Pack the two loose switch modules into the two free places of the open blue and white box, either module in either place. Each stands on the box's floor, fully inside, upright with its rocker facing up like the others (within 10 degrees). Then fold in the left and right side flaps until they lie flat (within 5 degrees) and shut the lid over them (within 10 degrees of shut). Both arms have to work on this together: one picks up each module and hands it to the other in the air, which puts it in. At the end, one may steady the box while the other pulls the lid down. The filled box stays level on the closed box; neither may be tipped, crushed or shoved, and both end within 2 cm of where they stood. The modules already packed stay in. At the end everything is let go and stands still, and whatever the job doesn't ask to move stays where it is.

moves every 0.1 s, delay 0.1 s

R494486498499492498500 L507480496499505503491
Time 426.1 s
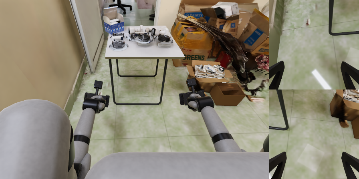C546 R583656386513565575598479502089e576603267 L443658383487567573598520499089e452604266

R490476493497485496500 L514463491497510507490
R490467493497481495500 L517453491497513508485
R491469492496481495500 L515457488495513508491
R490470492496481495500 L514457488495513508485
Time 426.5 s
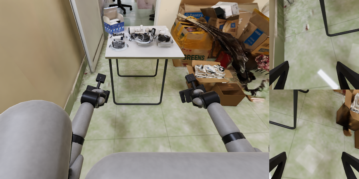C546 R577644384498567575593474526089e585599265 L449640380491568572594530484070e445601264

R489469493496481495500 L516454490497513508490
R489468493496481495500 L515453490497513508485
R489467493497481494500 L515455489496513508491
R489468493497482494500 L515454490496513508485
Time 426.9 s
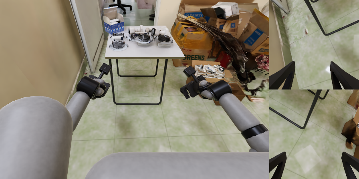C546 R572631383484570570582471548089e596591266 L455623377496570571587538468052e435594265

R489469492496482495500 L515452491496513509490
R490468492496481495500 L514452492497512509485
R490467493497481495500 L514451492497512509491
R488466494497481495500 L514452491496512508485
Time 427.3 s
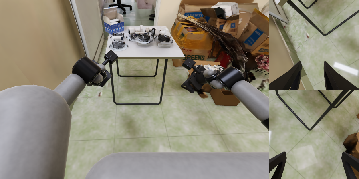C546 R567616380470575559562468572089e606577269 L463600372501573568573546449029e424577273

R487466494497481495500 L513451491497513508490
R487466494498480495500 L512450492498512509485e482437515
R488465494498481495500 L512451491497512509491e487431513
R488467494497481495500 L509447494498511510486
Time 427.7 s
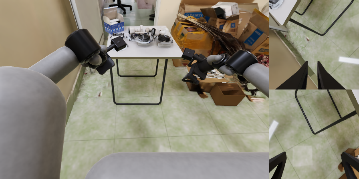C546 R561604378461578548541468585089e611565272 L470584368506577564558549435012e418558278

R489466495497481495500 L510446494498511509491
R491466496498482495500 L507468497499507505500
R495469496497483494500 L500488501e500476497
R498484498498490496500 L497506500e500487497
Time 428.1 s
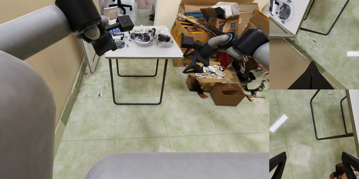C546 R555589376454582533513469594089e612555276 L474566366507578563544554428000e416537281

R498485499499492497500 L496504501
R497485497498490497500 L497497503
R496485497497489497500 L498500502
R498488501499494499500 L498501501e501486497
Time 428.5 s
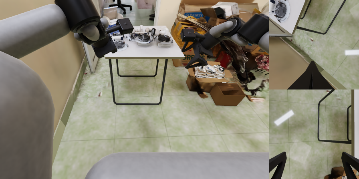C546 R553581374454585524497471596089e612550279 L474568366507579561544553428000e416534280

R499492501499496499500 L498501501e501482496
R498494499498495499500 L498498500
R499495499498495498500 L499497502
R499495499499495499500
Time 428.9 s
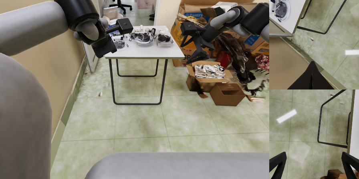C546 R551576374453586519488472595089e611547281 L473568366506579561545553428000e416530279

R500495500499496499500 Le502482496
R500498499498497499500 Le503480495
R500497500499497499500e499489502 L498495501
R499497499499497499500e499487502 L499496502
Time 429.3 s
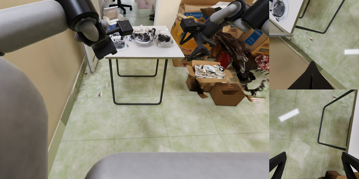C546 R549573373454587515481473594089e610545283 L473567366506578562545553428000e417527278

R502497500 L500504498
R504500501 L500503499e502488497
R504503501 Le502489498
R504505501 L499497501
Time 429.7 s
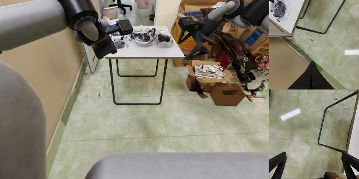C546 R548572373454588514479474594089e609543283 L473569366506579561545552427000e417525278

R504504501 L500498501
R504504500 L500502499
R503503500 L500502499
R502502500
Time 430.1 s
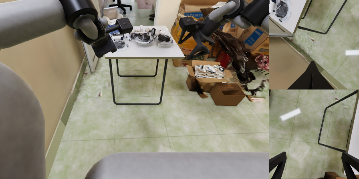C546 R549572373454588514479474594089e609543283 L473568366506578562545553428000e417524277

hold
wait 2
B505501499
B510501499
B515502500
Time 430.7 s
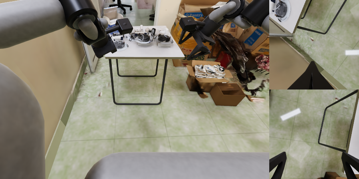C546 R549572373454588514479474594089e609543284 L473568366506579561545553428000e417524278

B518502500
B519503500
B519503500
B519503499
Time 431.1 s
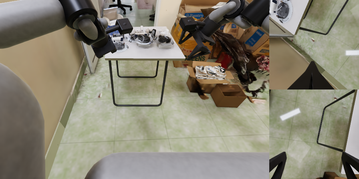C547 R548574375454588514479474594089e608544285 L472570368506579561545553428000e416525279

B519503500
B519503500
B519503500
B519503499
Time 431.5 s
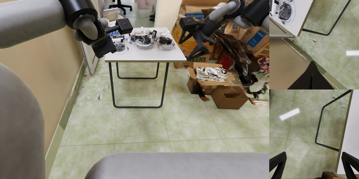C546 R550572375454588514479474594089e611543285 L474568367506579562545553428000e419524278

B519503499
B518503500
B518503500
B518503500
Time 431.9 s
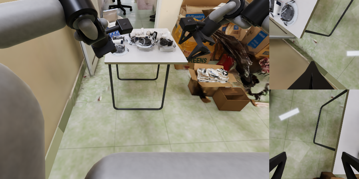C546 R550571375454588515481474595089e608542283 L474567369507579561543553427000e416523281

B519503500
B519503499
B519503499
B519503500
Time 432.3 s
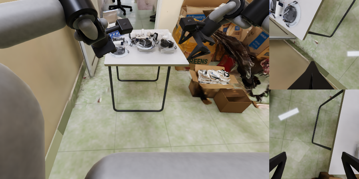C546 R550572372454588514480474594089e609543282 L474568366507579561544553428000e417524277

B519503500
B519503500
B519503499
B519503499
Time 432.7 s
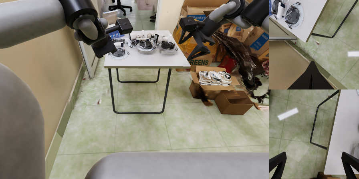C545 R548565379454588514478474594089e610535289 L472561371505579562546553428000e418516281

B519503500
B519503500
B519503500
B519503499
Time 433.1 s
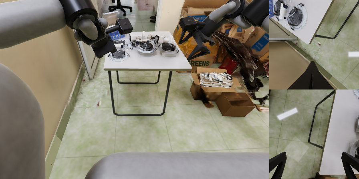C546 R550576374454588514479474594089e611547284 L474572366506579562545553428000e419528277

B519503500
B519503500
B519503499
B519503499
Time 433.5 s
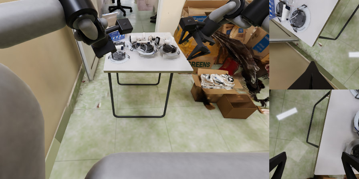C546 R550572373454588514480474594089e610542283 L474568366506579561545553428000e418523277

B519503500
B519503500
B519503500
B519503500
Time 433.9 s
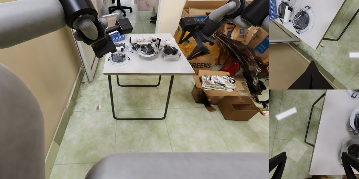C546 R549572373454588515481474595089e608542282 L473567367507579561544553427000e415523279

B519503499
B518503499
B518503500
B518503500
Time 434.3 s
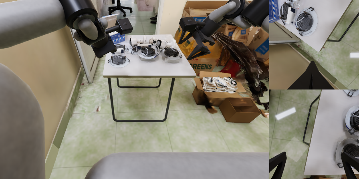C546 R552573373454588514480474594089e612543283 L476569367507579561544553428000e420524278

B519503500
B519503500
B519503499
B519503499
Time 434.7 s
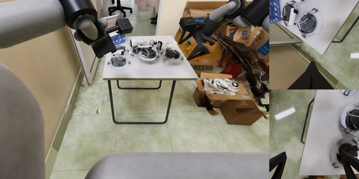C546 R552572375454588514479474594089e613542285 L476567367506579562545553428000e420523278

B519503500
B519503500
B519503500
B519503499
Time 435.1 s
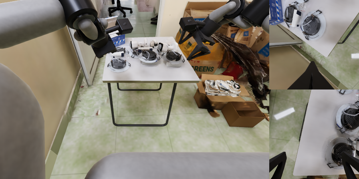C546 R551572375454588515481474595089e609543284 L475568370507579561543553427000e417524282

B519503499
B519503500
B519503500
B519503499
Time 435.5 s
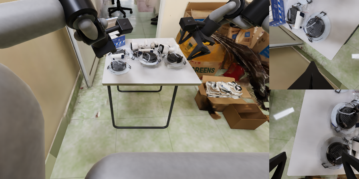C545 R549569375454588514480474594089e609539285 L473565369506579561544553428000e416520280

B519503500
B519503500
B519503500
B519503499
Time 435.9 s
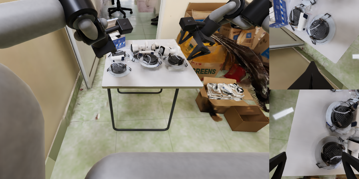C547 R551573374454588514480474594089e611543284 L474569367506579561545553428000e418524278

B519503499
B519503500
B519503500
B519503500
